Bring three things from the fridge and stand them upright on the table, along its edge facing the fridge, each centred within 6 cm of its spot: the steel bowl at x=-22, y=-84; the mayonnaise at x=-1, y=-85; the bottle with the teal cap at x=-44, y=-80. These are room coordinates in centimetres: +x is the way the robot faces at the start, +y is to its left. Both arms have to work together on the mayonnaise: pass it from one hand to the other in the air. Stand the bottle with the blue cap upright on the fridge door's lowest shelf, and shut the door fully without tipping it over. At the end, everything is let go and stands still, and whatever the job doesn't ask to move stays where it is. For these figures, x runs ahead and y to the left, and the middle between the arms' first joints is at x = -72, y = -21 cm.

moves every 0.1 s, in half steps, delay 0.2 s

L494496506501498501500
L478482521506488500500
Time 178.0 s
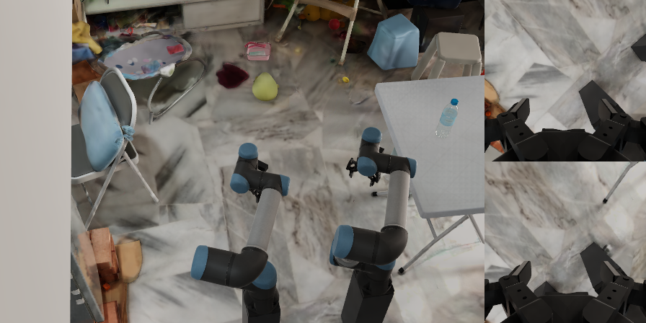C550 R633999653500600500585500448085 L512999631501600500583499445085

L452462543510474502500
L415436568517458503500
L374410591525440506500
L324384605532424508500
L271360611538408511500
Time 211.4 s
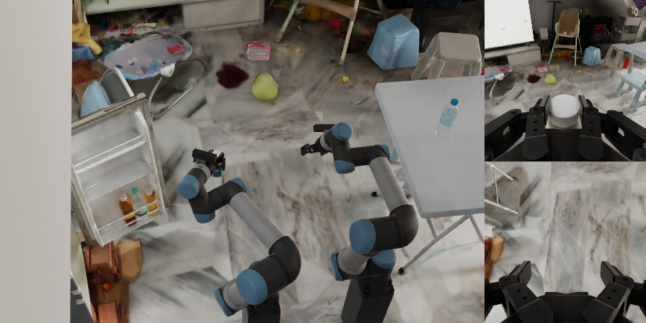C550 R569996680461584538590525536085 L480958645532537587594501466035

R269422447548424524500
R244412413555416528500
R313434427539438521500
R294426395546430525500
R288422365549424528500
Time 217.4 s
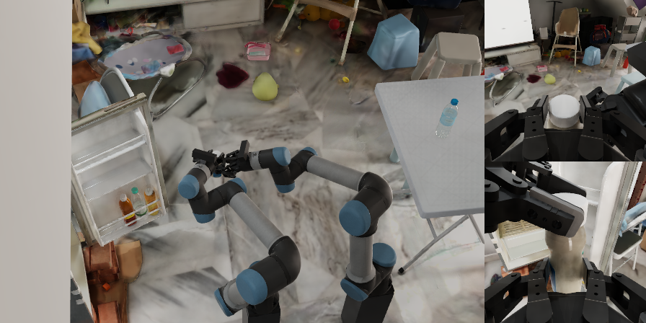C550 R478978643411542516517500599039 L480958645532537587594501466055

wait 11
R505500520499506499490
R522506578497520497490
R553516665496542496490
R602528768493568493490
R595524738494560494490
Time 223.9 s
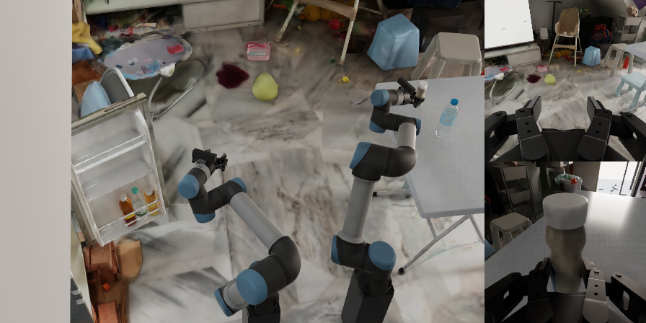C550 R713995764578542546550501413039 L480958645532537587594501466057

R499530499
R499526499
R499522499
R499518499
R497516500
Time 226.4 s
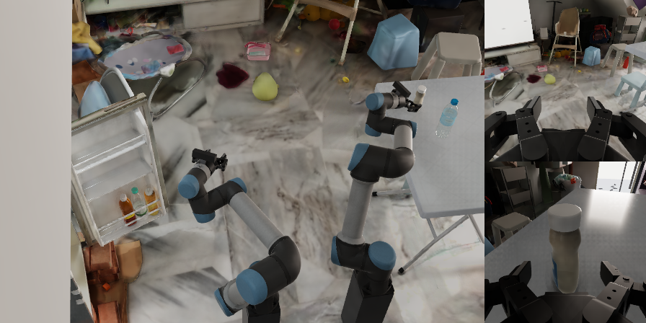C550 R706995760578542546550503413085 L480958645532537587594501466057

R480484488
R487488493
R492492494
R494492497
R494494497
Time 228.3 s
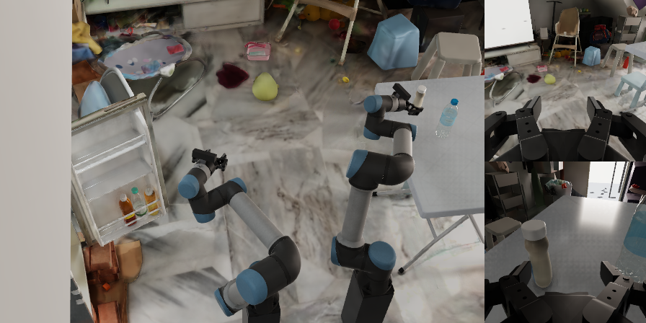C550 R705981733584538539542501409085 L480958645532537587594501466057

R509460353502516493500
R505476404500510494500
R502488448500506497500
R503494475
R503498489
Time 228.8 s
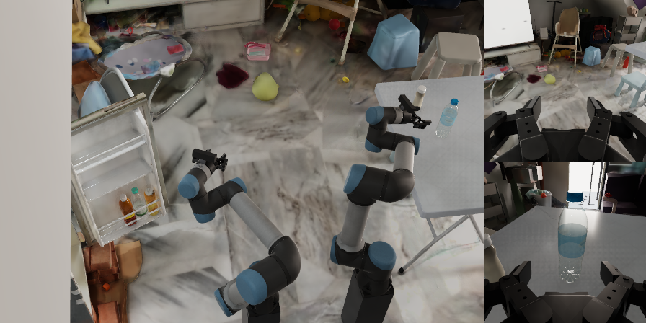C550 R706975713588535533535500406085 L480958645532537587594501466057

R503500494
R503500497
hold
hold
hold
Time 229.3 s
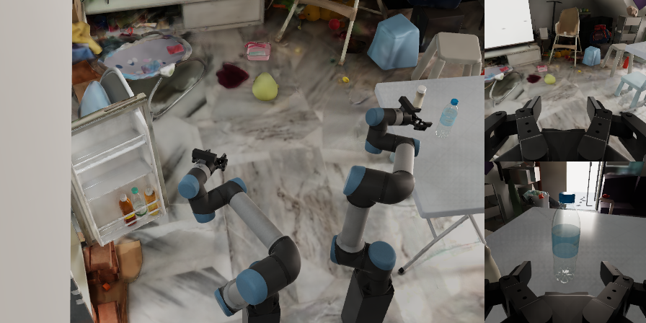C550 R707974711588534532534500406085 L480958645532537587594501466057

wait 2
R535516519
R612550553
R692586576
R677580569
R677580560
R622556538
R579536524
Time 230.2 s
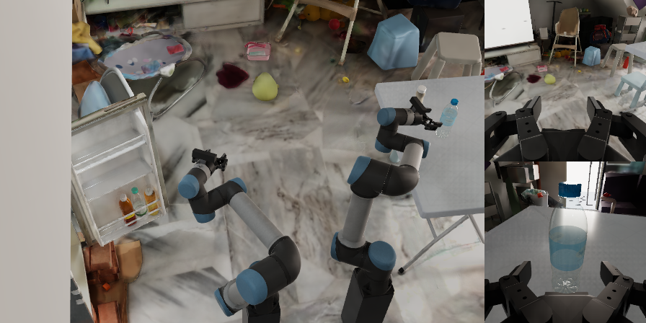C550 R726983719588535532534500406085 L480958645532537587594501466057

R545520515
R522510509
R511506506
R504502504
hold
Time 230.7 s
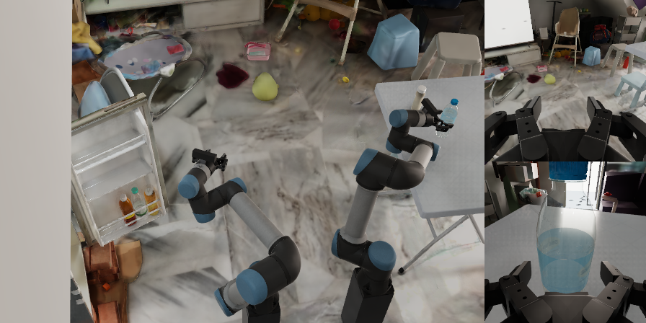C550 R736988722588534532534500406085 L480958645532537587594501466057

hold
R497498500
R496498498
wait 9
R501502501500500500460
R501502501500500500460
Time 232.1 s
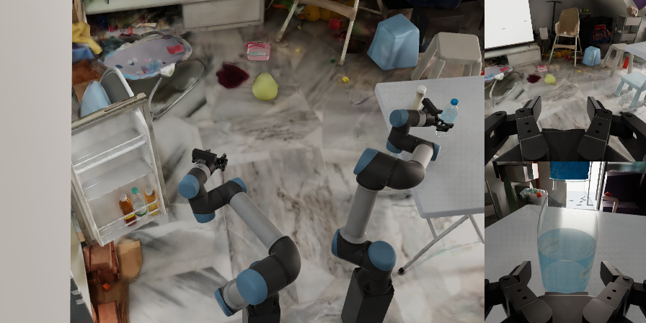C550 R736987722588534532534500406085 L480958645532537587594501466057

R501502501500500500460
hold
R501502501500500500460
R501502501500500500460
R501502501500500500460
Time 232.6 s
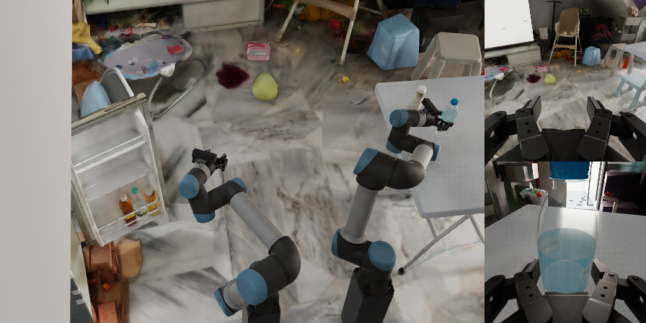C550 R736987722588534532534500406057 L480958645532537587594501466057

R501502501500500500460
R501502501500500500460
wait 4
R500498500
R499494499
R496486498
R494476497
R492468497
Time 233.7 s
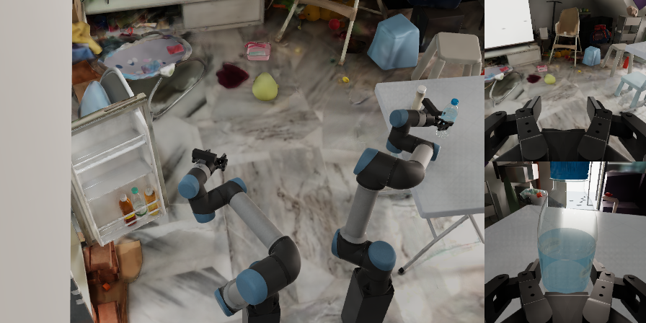C550 R736987722588534532534500406057 L480958645532537587594501466057

R490460496
R489454494
R489450494
R486448494
R486448494
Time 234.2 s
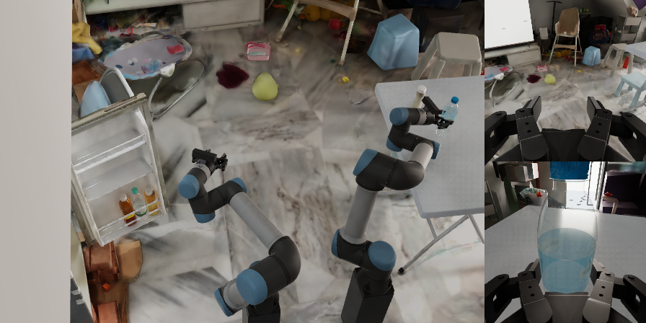C550 R735984722588535532534499406057 L480958645532537587594501466057

R486448494
R486448494
R489456494
R492466494
R493474496
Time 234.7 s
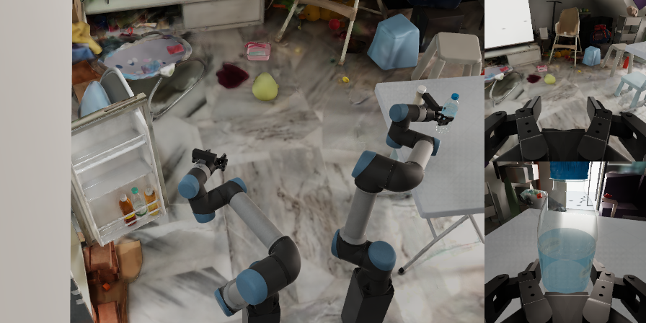C550 R733978721588535532534499406057 L480958645532537587594501466057

R496480496
R497484497
R497486497
R497488497
R497490497
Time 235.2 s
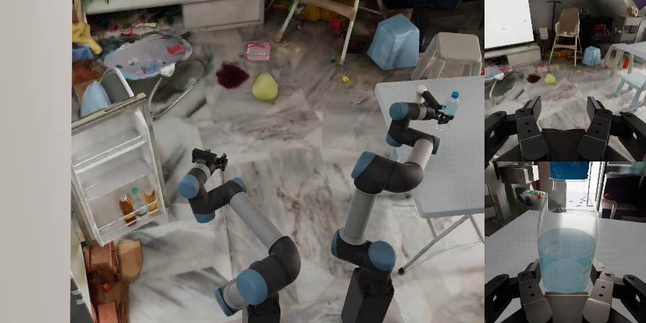C550 R733976721588535532534499406057 L480958645532537587594501466057

R499494499
hold
hold
hold
hold
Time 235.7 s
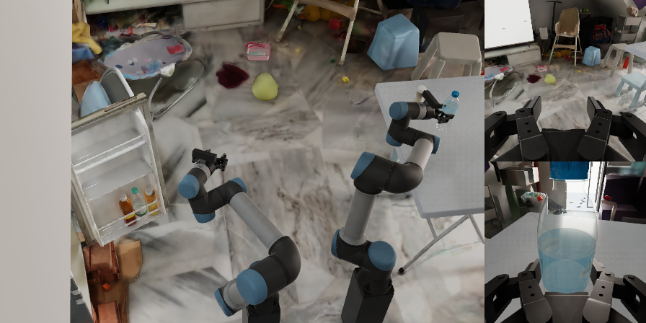C550 R733975721588534532534500406057 L480958645532537587594501466057

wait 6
R487506512499494501490
R445512541497482503490
R381522584496462504490
R296532632494436506490
R317530615494442506490
R240538639493422507490
R294530600494440506490
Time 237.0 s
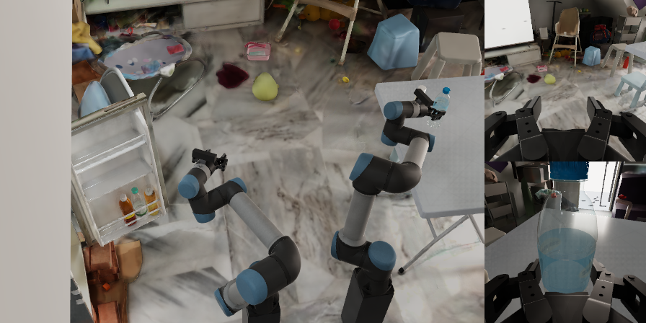C550 R718977732581536546550499413057 L480958645532537587594501466057

R202538617491418505490
R263530586493436504490
R156538592493410504490
R226532564494428503490
R290526544496444501490
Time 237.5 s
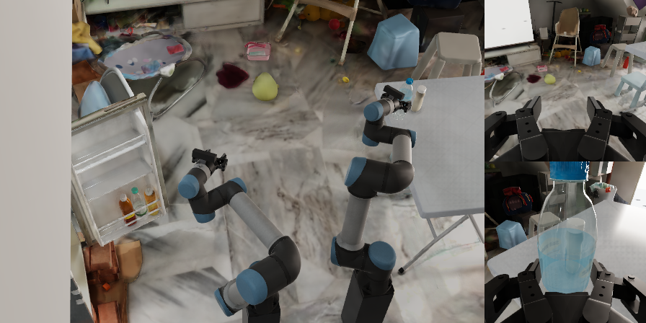C550 R680981748558540571577499437057 L480958645532537587594501466057

R195530532496422501490
R256524520496438501490
R120530496496404501490
R190526489496422501490
R263520484497440500490
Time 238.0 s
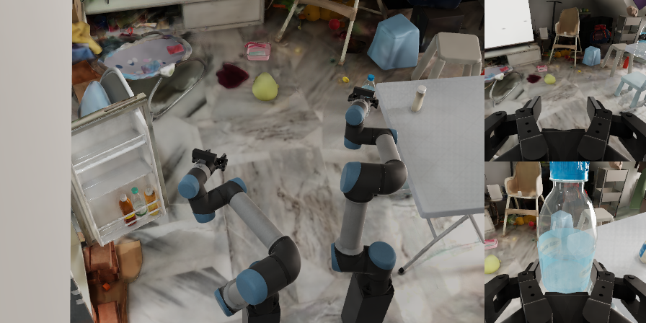C550 R633984755524542587597499474057 L480958645532537587594501466057

R170524442499418501490
R241520447499434501490
R292516453499448501490
R195518399500420500490
R259516413500436500490
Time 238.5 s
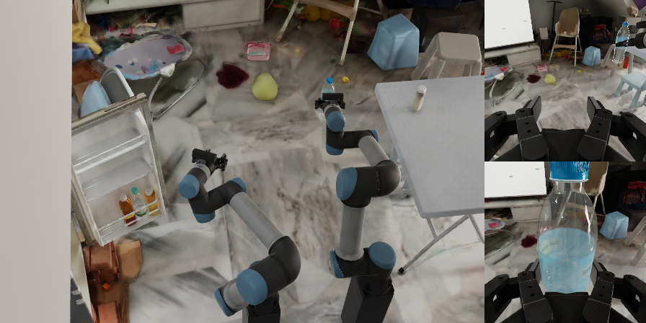C550 R595987750493543590600500508057 L480958645532537587594501466057

R304514425500448500490
R219514360503424500490
R276512382501438501490
R320512401500450500490
R250512332503426500490
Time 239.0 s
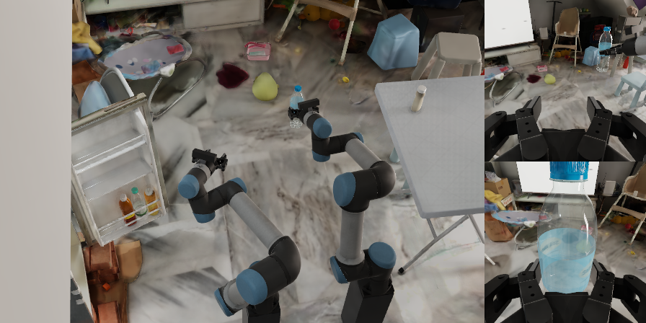C550 R555988735461542582590500543057 L480958645532537587594501466057

R306510362503442500490
R232510278504416502490
R290508316503432503490
R346506357503448503490
R320506304504436504490
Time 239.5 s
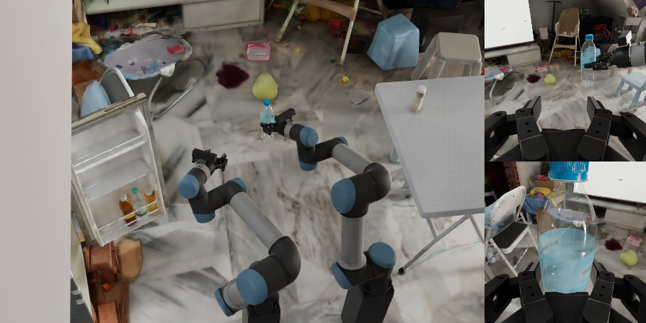C550 R525989713438541567573499569057 L480958645532537587594501466057

R366506346503450503490
R333504283504434504490
R373504328503448503490
R364502295504440504490
R378502295504442504490
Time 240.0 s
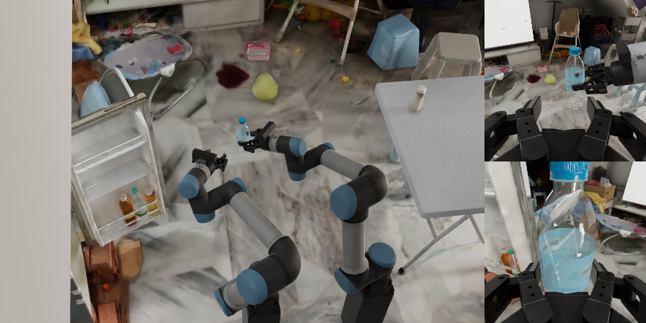C550 R501988687420538546549499587057 L480958645532537587594501466057

R400502321504450504490
R431504370503464503490
R459504417501478501490
R480504456500488500490
R489506477500494500490
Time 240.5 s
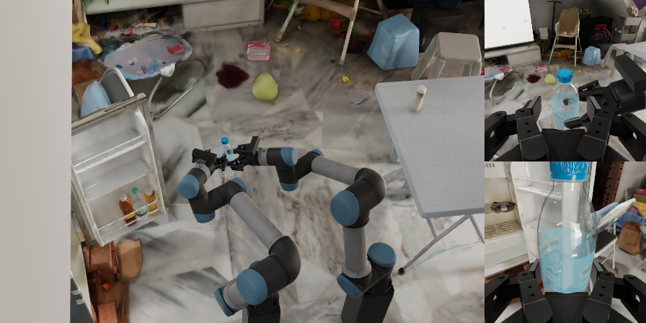C550 R485988662410535525526498597057 L480958645532537587594501466057

R496506487
R499506493
R499506496
R501504499
hold
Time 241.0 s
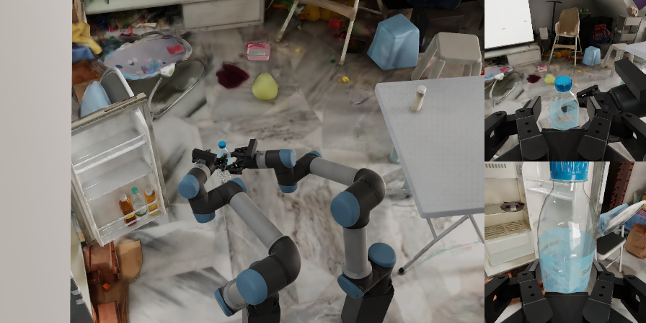C550 R484988660409535523524498597057 L480958645532537587594501466057

hold
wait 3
L504508518
L516520560501500499500
L530534598504500499500
L536538610504500496500
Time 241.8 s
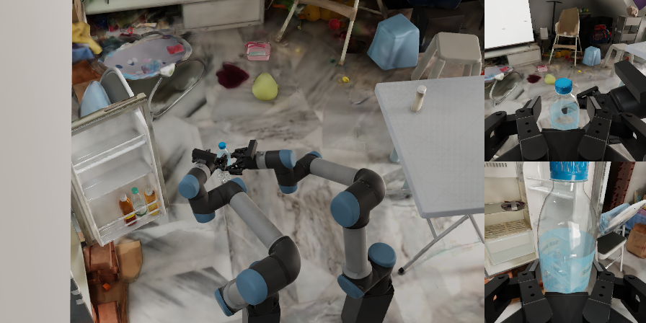C550 R485989659409535523524498597057 L480958647532537587594501466057

L532532588
L524522560
L513514534
L508508517
L503506509
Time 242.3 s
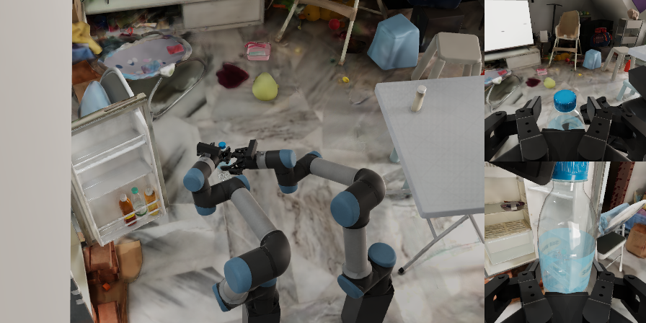C550 R485989660409535523524498597057 L484962659532534588594500466057

L501506504
L500506503
L501504501
hold
hold
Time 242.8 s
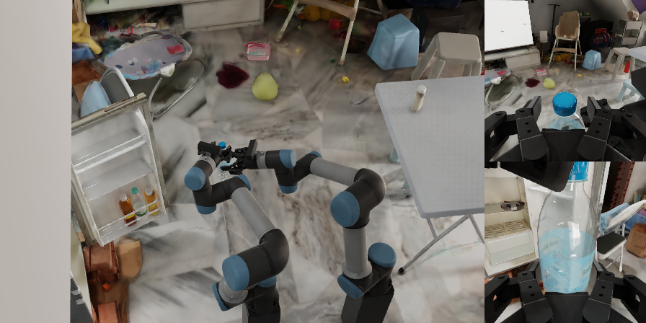C550 R485989660409535523524498597057 L484963660532535588594500466057

hold
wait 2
L499498499501500501460
L499498499501500501460
L499498499501500501460
hold
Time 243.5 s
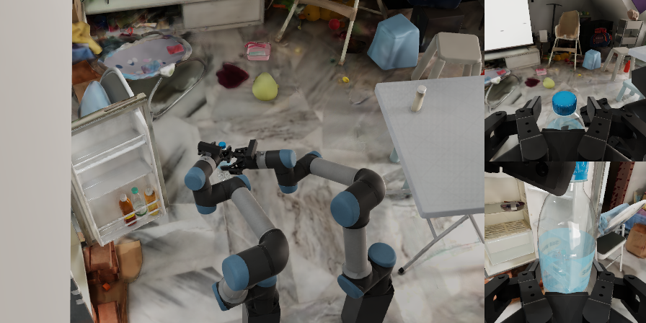C550 R485989660409535523524498597057 L485963660532535588594500466057

L499498499500500500460
L500498500500500500471
L500500500500500500472
L500500500500500500472
hold
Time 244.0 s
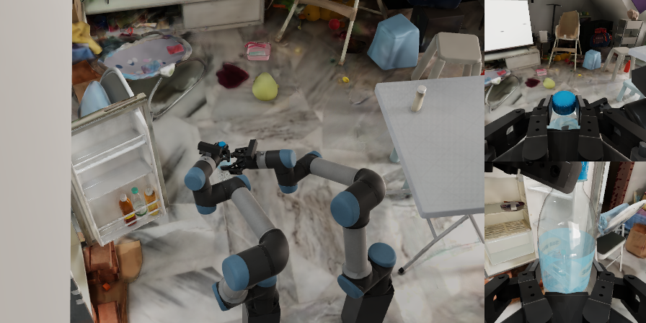C550 R485989660409535523524498597057 L484963660532534588594500466028

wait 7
R499500499500500500528
R499500499500500500528
R499500499500500500528
R499500499500500500528
R499500499500500500528
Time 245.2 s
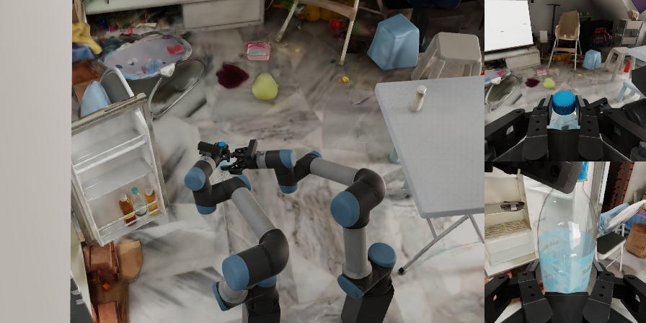C550 R485989660409535523524498597064 L484963660532534588594500466028

R500500500500500500515
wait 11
L494502503500498500490
L476506512501494499490
L446514524503488500490
L410526539504480499490
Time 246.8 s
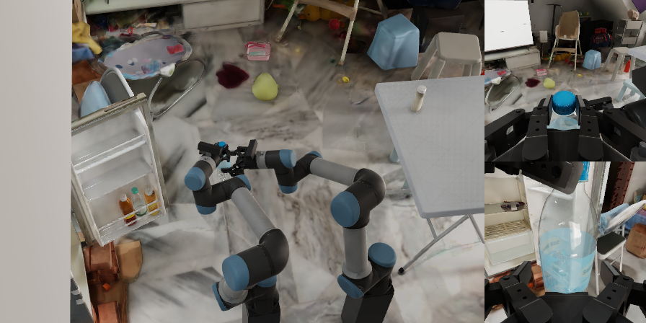C550 R485989660409535523524498597085 L484963660532534588594500466028

L370540552507470499490
L330556560510462499490
L294572559511454500490
L263590550513448499490
L308574534510458499490
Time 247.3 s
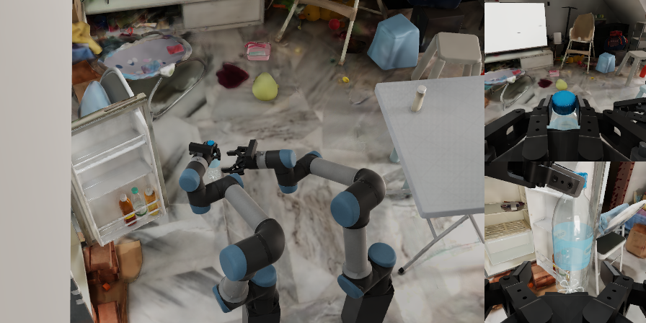C550 R485989660409535523524498597085 L467968667520531593598501479028

L290588521513454499490
L272604502516450499490
L316586496513460499490
L293608477514456500490
L277626456516450499490
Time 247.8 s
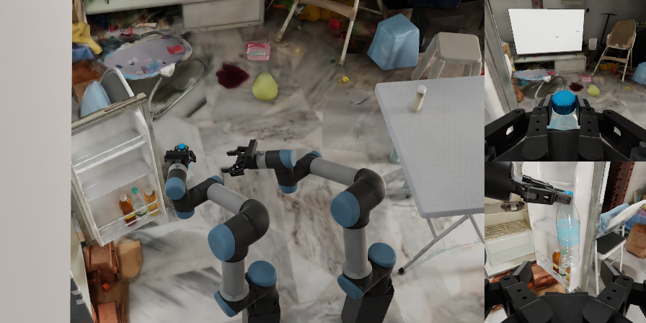C550 R485989660409535523524498597085 L432983671494524597600501506028

L321604458513460499490
L305624435516454499490
L300638410517452500490
L340612423514462500490
L335628400517458500490
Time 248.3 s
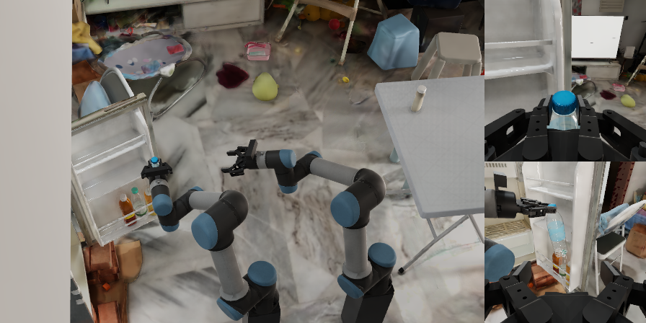C550 R485989660409535523524498597085 L405998665474518595596500526028

L341638381518456502490
L342650361520454500490
L379620386516464502490
L392620379516464502490
L409612379516466502490
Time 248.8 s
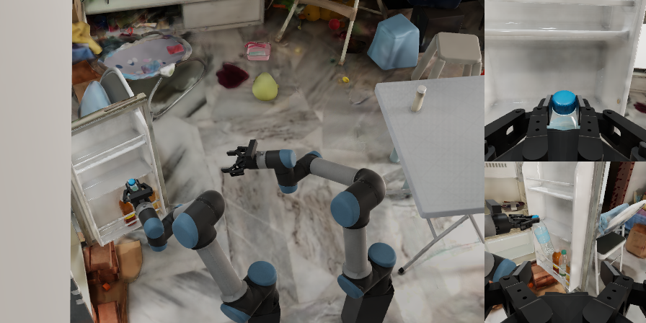C550 R485989660409535523524498597085 L381999648453509588588497547028

L420608380514468503490
L434596388513472502490
L452576413510478502490
L469552441506486500490
L484532466503492500490
